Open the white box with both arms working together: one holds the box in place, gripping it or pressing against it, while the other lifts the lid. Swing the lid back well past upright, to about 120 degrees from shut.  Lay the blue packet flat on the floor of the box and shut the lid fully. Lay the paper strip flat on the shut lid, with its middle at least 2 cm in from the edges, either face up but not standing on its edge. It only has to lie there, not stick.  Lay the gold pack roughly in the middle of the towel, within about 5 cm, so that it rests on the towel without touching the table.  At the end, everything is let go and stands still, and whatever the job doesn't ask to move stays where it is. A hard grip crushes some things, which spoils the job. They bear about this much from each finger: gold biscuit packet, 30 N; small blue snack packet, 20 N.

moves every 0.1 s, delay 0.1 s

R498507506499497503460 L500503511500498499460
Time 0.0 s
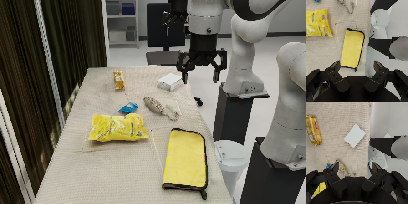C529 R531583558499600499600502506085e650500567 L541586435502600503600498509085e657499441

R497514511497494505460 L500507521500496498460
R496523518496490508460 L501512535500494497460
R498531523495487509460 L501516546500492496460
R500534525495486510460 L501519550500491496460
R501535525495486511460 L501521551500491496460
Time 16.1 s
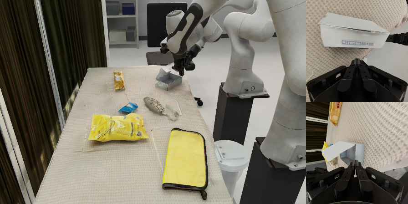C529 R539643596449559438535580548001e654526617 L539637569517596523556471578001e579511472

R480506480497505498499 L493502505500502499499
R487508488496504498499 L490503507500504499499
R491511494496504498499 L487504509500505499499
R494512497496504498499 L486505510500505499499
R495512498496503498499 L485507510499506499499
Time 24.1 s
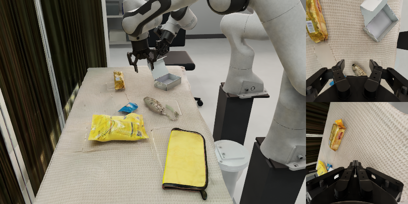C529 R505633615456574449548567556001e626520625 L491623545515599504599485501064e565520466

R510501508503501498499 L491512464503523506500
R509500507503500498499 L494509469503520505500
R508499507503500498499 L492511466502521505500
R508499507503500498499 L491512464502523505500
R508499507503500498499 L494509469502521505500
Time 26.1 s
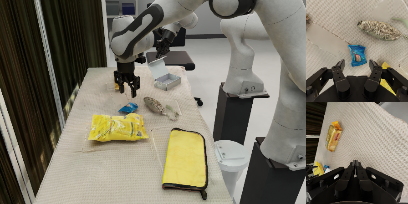C529 R507633618457577452550564558001e625518623 L474637511502600498578497437064e561520453

R502500497 L505503496503505502500
R501500498 L506502498503504502500
L506502499502503501500
L506501499502503501500
L506501499502503501500
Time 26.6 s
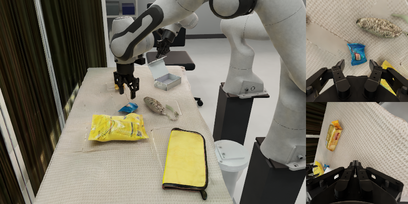C529 R508633618458577452550564558001e626517623 L474638510501600498577498436064e561520452

L506501499502503501500
L506501499502503501500
L506501499502503501500
L506501499502503501500
L506500499502502501500
L505499498
L504497498
L503496499
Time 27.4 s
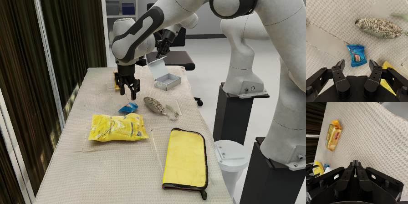C529 R508633617458577452550564558001e626517623 L475639510501600499575499434064e561519452

L502495499
L502496499
L501497499
hold
hold
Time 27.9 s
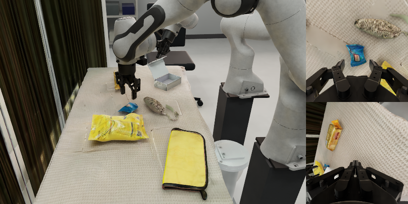C529 R508633617458577452550564558001e626517623 L475638510500600500575499434064e562518451

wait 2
L501505500501498500500
L501510500501495500500
L501518501500490500500
L501525501500485500500
L499523502500487500500
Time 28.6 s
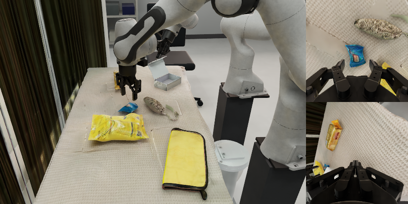C529 R508633617458577452550564558001e626517623 L476640509500600500577500437064e561519451

L498525503500489500500
L497524504500490500500
L496523504499491500500
L496520504499493500500
L496518504499494500500
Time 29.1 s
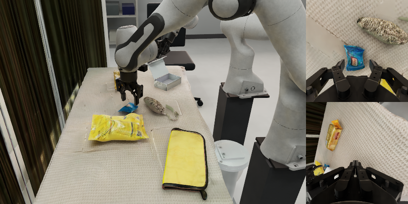C529 R508633617458577452550564558001e626517623 L477646509501600501584500445064e560521452

L495517504499496500500
L494516504499496501500
L494517504499497501500
L493516504499497501500
L494513503499497501500
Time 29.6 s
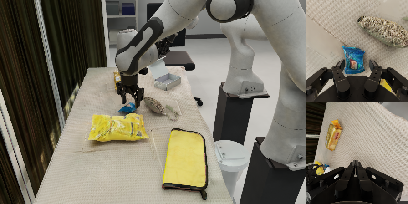C529 R508633617458577452550564558001e626517623 L477650509501600501585500447064e558522452

L493510503499497501500
L493508503499497501500
L493507503
L494507503
L494507503
L494507503
L494507503
L494507503
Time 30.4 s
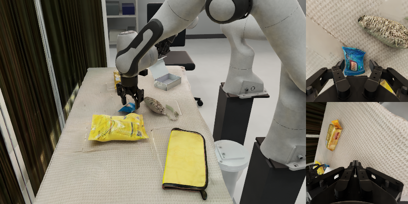C529 R508633617458577452550564558001e626517623 L477651509501600502585500448064e558523453

L494507503
L494505503
L495503502
L496501501
L497499500
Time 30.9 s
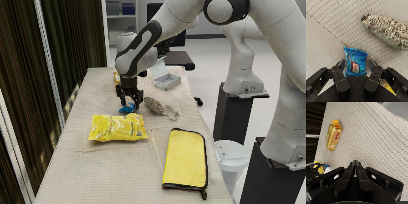C529 R508633617458577452550564558001e626517623 L476653510500600501586500449064e557525454

L498499499
L499498499
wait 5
L500498499
L500498499
L501498499499500499482
L501498499499500499482
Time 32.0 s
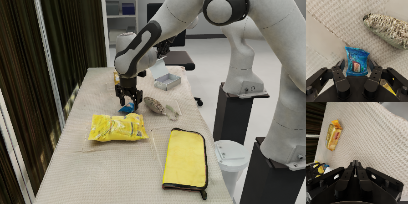C529 R508633617458577452550564558001e626517623 L475653510500600501586501450062e557525454

L502498499499500499485
L502499499499500499494
L503499499
L503499499
L503499499
L503499499
L503499498
L502499498
L502499498
L502488498
L502477498
L504457501
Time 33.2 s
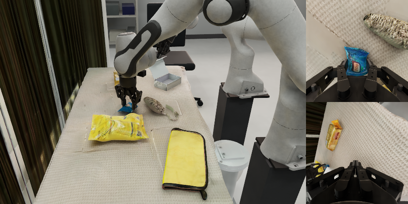C529 R508633617458577452550564558001e626517623 L475652510499600500586501450046e557524454

L507439503
L517443515501502499500
L527455525502503499500
L535472531502503498500
L541489534502503498500
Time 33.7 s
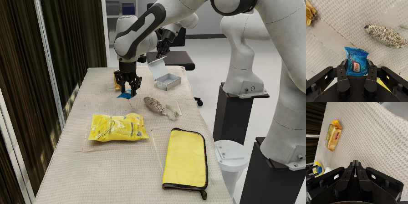C529 R508633617458577452550564558001e626517623 L475636515497600500585502448046e563518455

L543498535501503498500
L543501536501503498500
L532500524
L530499524
L529498525502501500500
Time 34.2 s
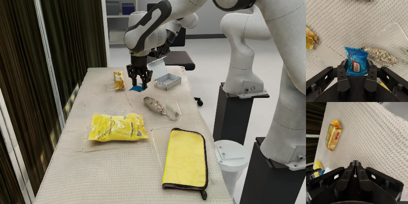C529 R508633617458577452550564558001e626517623 L487636529499600500583501444046e566516460

L531498530502502501500
L526497523502502501500
L527498526502502501500
L528498527502502502500
L530499531502503502500
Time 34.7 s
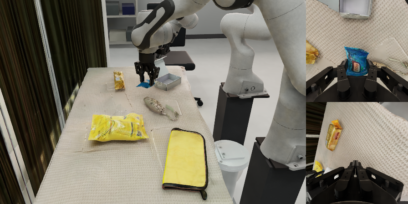C529 R508633617458577452550564558001e626517623 L495636540499600501582501442046e568516464

L524499523502502502500
L526500525502503502500
L526500527502503502500
L529501531502503502500
L523501524502502501500
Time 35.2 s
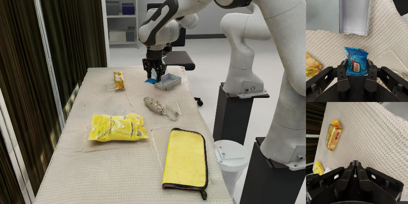C529 R508633617458577452550564558001e626517623 L504636551497600501580503440046e570516468

L524502528503502501500
L524503530503503501500
L526504535503503501500
L520504528502502501500
L519505531502502500500
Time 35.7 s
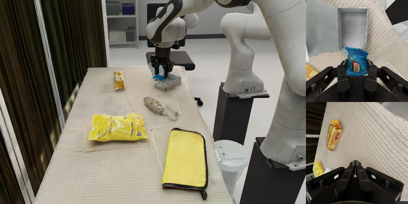C529 R508633617458577452550564558001e626517623 L513636562496600502578505437046e572517473

L515505530502502500500
L513505529
L512506527502501500500
L510505522
L507505519
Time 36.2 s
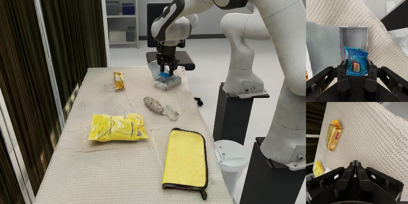C529 R508633617458577451550564558001e626517623 L520637571495600503576506435046e573519477

L504505516
L502505513
L502505512
L501505511
L502505511
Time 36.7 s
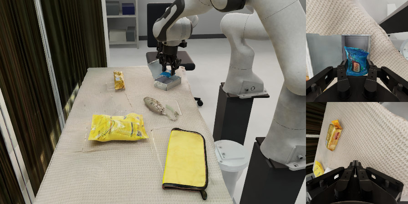C529 R508633617458577451550564558001e626517623 L522639577495600505576507435046e573521480

L501505510
L501504507
L500503504
L499502501
L498501500
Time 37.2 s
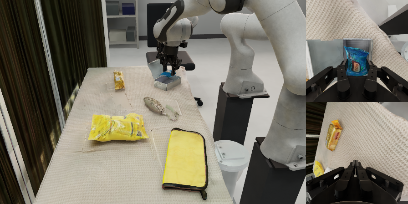C529 R508633617458577451550564558001e626517623 L523640579495600505576507435046e572523481

L498501500
hold
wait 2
L500506500
L500512500498499499500
L500515501
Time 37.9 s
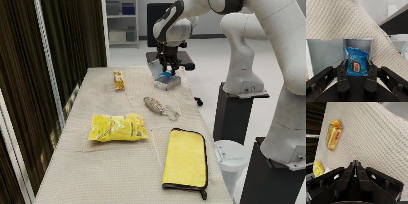C529 R508633617458577451550564558001e626517623 L522640579495600505576507435046e572524482

L500515501
L500514502
L499512501
L499511502
L499511502
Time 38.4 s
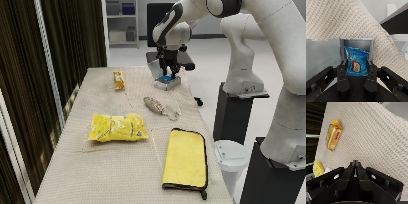C529 R508633617458577451550564558001e626517623 L523646579496600503577505436046e571526483

L499511503
L499511503
L498508504
L498505504
L499504503
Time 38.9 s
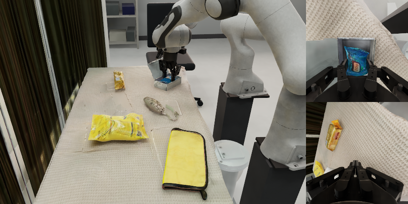C529 R508633617458577451550564558001e626517623 L523649579496600501577504436046e570528484

L499503503
L500503503502500500506
L500503503502500500506
L500503503502500500506
L500503503
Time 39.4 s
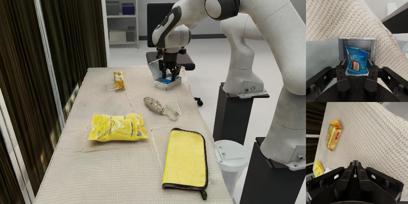C529 R508633617458577451550564558001e626517623 L523649579496600501577504436051e570528485

L500502503
L500502503
L500501502
hold
hold
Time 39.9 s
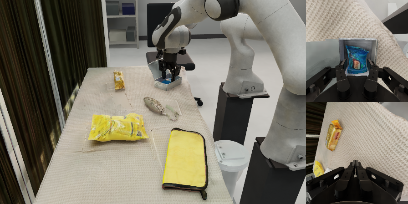C529 R508633617458577451550564558001e626517623 L523649579496600502577504436052e570529485

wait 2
L501491500
L502482499
R494501491 L506470494
R488501482 L509459490
R482502469500499500499 L503459477500500499478
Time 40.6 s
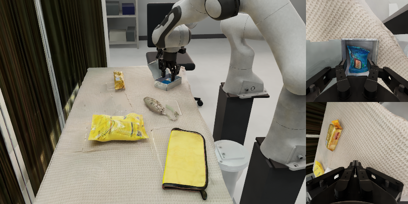C529 R508633617458577452550564558001e625518623 L522647580495600504577506436052e570527484

R477503458 L496464463499500498478
R480503460 L493474457498500498481
R492502465 L490484449498497497490
R504501471 L491490447498495498500
R514500476 L491492446499493498500
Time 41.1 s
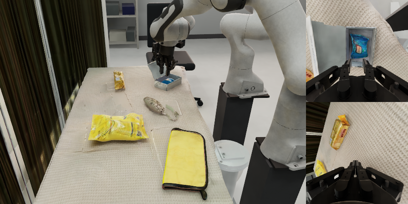C529 R501633605458576450548565559001e621518624 L516638572493600504578508439030e572520478

R515501483 L497493459500495498500
R520493483 L503493459500489500500
R524485482 L509493457500483502500
R529482478 L516494454500477503500
R535484474 L520494452500474504500
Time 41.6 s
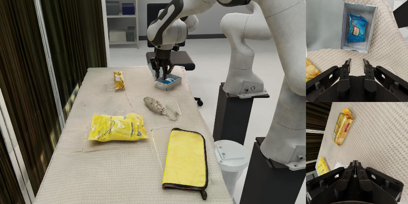C529 R505629599457575450547566558001e626517622 L512638559492600503586508450030e573516472

R540494471501500496499 L521494451500472504500
R543502469501500495499 L522493452500472505500
R543513468501500495499 L521493452500472505500
R542519468501500495499 L520494452500472505500
R538527471501500496499 L519494452500472506500
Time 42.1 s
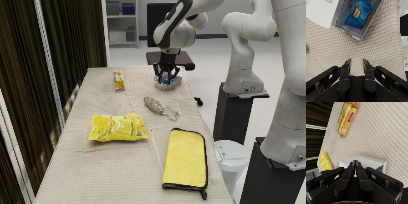C529 R516625590456575450547566558001e638514615 L516639545487599500598512482030e581509469

R535531472501500497499 L519495452500472506500
R530537477501500497499 L519495452500472506500
R527542481 L520495453500472506500
R521541487502499498499 L519495453500472506500
R515536491502498498499 L518495456500474505500
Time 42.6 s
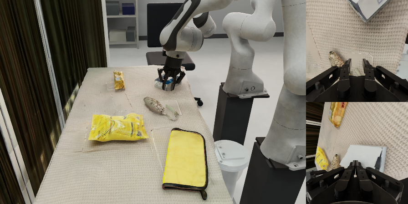C529 R526634582456574450549567556001e640514615 L520640531482598494597519517030e587504466

R511528495503498498499 L516494465500480504500
R509523498503498498499 L514494469500483504500
R508520499503498498499 L513495473500485503500
R508519500503498498499 L512495475500487503500
R507518500503498498499 L512496477500489503500
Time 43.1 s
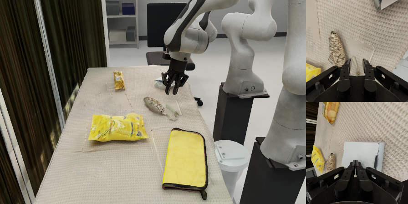C529 R528641580456574450549567556001e635517619 L524640522480597489589523540030e592501464

R507516500503498498499 L510496480500491502500
R506513501502498498499 L510496481500492502500
R506511501502498498499 L509496482500492502500
R505510502502499498499 L509496482500492502500
R505509502502499498499 L509496482500492502500
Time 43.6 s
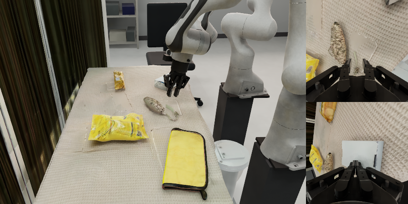C529 R528643579457575450549566557001e633517621 L525640517479597487583525550030e593500463

R504509502502499498499 L509495485500495502500
R504508502502498498499 L508495488500497501500
R504508502502498498499 L507495490
R504508502502498498499 L507495491
R504508502502498498499 L507496491
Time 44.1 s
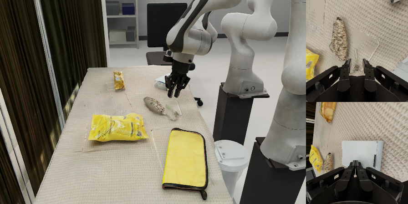C529 R529643579457575450549566557001e632517621 L526640515479597486580525554030e594499462

R504508502502498498499 L507496491
R504508503502499498499 L507496491
R504506503 L506496492
R503504503 L506496492
R503504503 L506496493
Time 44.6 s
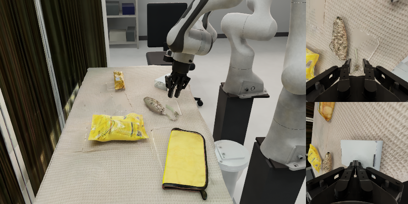C529 R529644579458575450549566557001e631517621 L526640515479597486580525554030e594499462

R503504503 L505497494
R503504503 L505497495
R503504503 L504498495
R503504503 L504498495
R503504503 L504498495
R503504503 L504498495
R503504503 L504498495
R503504503 L503498496
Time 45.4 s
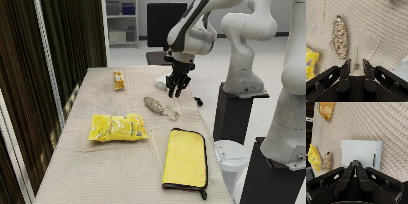C529 R529644579458575450549566557001e631517621 L527639514479597486580526554030e595498461

R503504503 L502498497
R503504503 L501498498
R503504503
R503504503
R503504503
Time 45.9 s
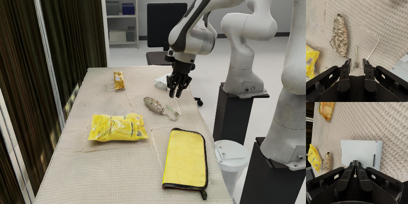C529 R529644579458575450549566557001e631517621 L527639513479597486580526554030e596498460

R503504503
R505494506 L496509498500503500500
R508485509 L492518496500507500500
R511473512 L490524495500507500500
R514465514 L491529496500506499500
R505467517503505494499 L492530498499504499500
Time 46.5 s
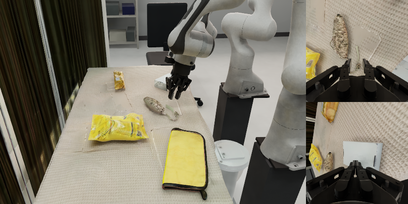C529 R529640581458576450547566559001e635515618 L526641512477596487582527551030e595499461

R495473519504510490499 L493529500499503499500
R482482519506513486499 L493527502
R472489521507514482499 L492525504
R476495518507512484499 L491520505
R472497521507513483540 L491515506
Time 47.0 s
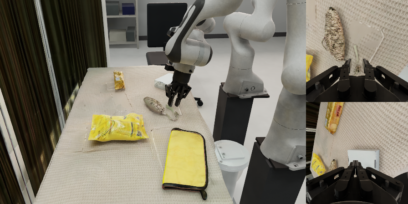C529 R523630589458581459558559556001e637508607 L526649510477597487584526548030e590501463

R469498523508515482540 L491511506
R475499520506513484540 L492508506
R471497522507514483540 L492506506
R469497524508515482540 L492506506
R474497521507514485539 L492506505
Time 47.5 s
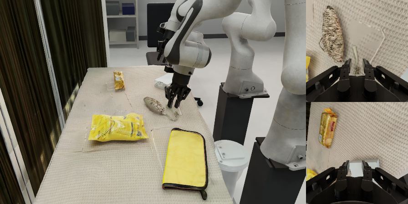C529 R512628595466590471574544551038e619499599 L526651510477597487584526548030e588502465

R471496523508515484529 L493506505
R469497524508516483520 L493507505
R475498522507515485510 L493507505
R476495522507513487500 L493507505
R480494520507512488500 L493507505
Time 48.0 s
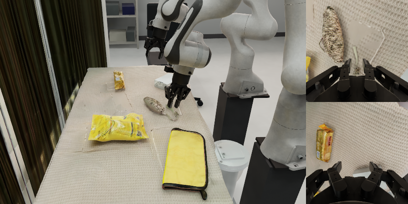C529 R501627602477596482586529543072e602495587 L526650510477597487584526548030e588503465

R478493520506514488500 L493507505
R482495517504513489500 L493506504
R481497516502513489500 L495505503
R482500514500513490500 L497503501
R483502512500512491500
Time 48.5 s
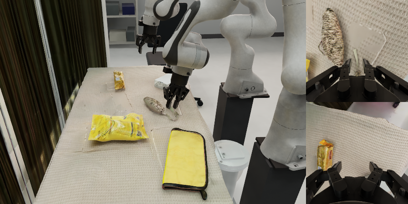C529 R492623609487599496593514535072e593496584 L524652511477597487584526548030e587504466

R484504510499511492500
R488505507498510493500
R490505505498509493500
R492505505498508494500
R493505505499507494500
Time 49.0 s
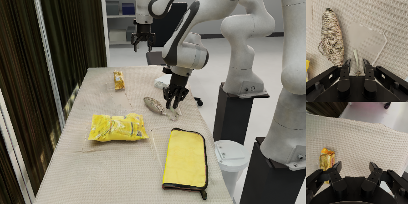C529 R486621612493600500596506527072e589499590 L524652511477597487584526548030e586504466

R494505505499507494500
R494505505499506494500
R496506504499506495500
R498506503498505496500
R500507502498504497500
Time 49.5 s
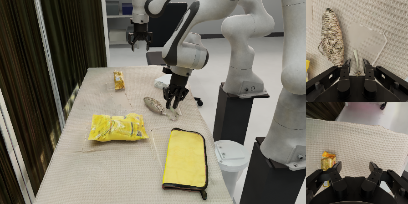C529 R483621614497600502597502523072e587501593 L524652511477597487584526548030e586504466

R502507502498504497500
R503507501498504497500
R503506501498504497500
R503506501498504497500
R503506501498503497500
R503506500498503497500
